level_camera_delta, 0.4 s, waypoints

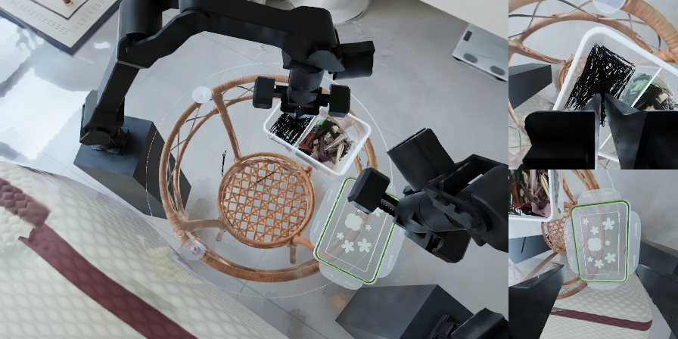R 228 591 119, -11 99 12, 85 16 -50, 86. L 92 664 362, 0 100 1, 99 0 -12, 3. Camera 721, 0 94 33, 100 0 0

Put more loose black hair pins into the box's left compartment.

R500500500500500500500 L502505500500500500497
